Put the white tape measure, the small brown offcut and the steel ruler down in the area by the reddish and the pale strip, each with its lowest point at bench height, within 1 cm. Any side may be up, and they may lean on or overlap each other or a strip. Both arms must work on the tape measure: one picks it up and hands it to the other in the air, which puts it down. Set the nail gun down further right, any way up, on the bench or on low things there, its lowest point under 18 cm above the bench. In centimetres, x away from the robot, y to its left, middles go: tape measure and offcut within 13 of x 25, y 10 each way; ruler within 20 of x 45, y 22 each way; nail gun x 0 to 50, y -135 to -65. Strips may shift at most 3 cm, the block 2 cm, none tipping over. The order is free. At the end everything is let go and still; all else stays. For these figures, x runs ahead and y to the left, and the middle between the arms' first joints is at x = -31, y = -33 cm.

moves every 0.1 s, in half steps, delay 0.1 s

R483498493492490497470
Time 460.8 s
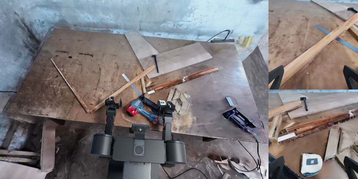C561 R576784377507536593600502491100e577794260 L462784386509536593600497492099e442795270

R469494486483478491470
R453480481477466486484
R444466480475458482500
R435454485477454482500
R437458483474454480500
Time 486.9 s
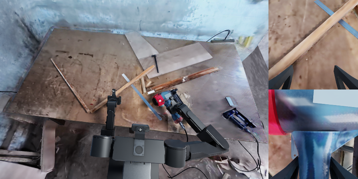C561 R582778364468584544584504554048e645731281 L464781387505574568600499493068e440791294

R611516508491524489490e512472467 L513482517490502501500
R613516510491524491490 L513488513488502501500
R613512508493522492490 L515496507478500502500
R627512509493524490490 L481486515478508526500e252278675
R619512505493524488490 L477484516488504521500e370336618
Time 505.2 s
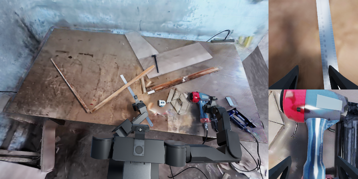C561 R666784365499587550600500502075e650717269 L510812383474580554591501542055e470787313

L512480531e516486523
Re500500500 L506478532508500501500e504484530
L510480531506498502500
L506480532506500504500
L504482526
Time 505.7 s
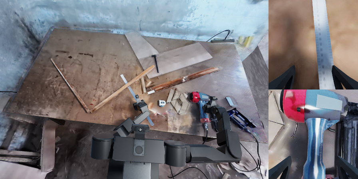C561 R666784365499587550600500502075e650717269 L513812385474580554591501542061e473785316

L501482520
L499480518
L499480518506500500500
Re500500500 L499480520506500500500e495490518
L499490516
L497498514506502502500
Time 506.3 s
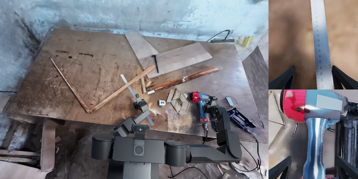C561 R666784365499587550600500502075e650717269 L514811387475580555591500542061e474784317

Re500500500 L496508502e496500502
L496512496
L498516496
L496514496
Re500500500 L494512494e496500500
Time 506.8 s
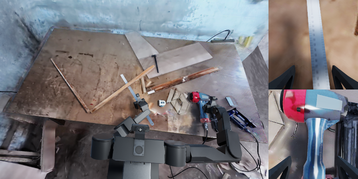C561 R666784365499587550600500502075e650717269 L514812388475578557591499541061e474784318

L494516494
L496518496
L496516496
L493512492
L491514491
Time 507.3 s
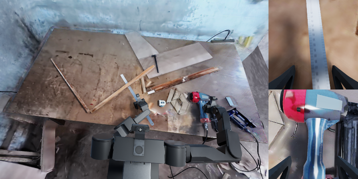C561 R666784365499587550600500502075e650717269 L514813389475578558591499541061e474783318

L493512492
L493512492
L493512492
L495512492
L497510492
L497512492
L497510492
L497510492
L497510492
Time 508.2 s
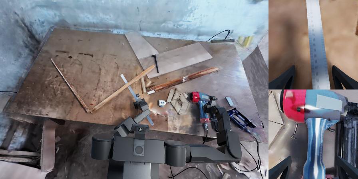C561 R666784365499587550600500502075e650717269 L514813389475577558591499541061e474784318

L497510492
L497510492
L497510492
L497510492
L497510492
L497510492496498500460
L497510492496500500460
L500506494498502500460
L500500500500500500473
L500500500500500500473
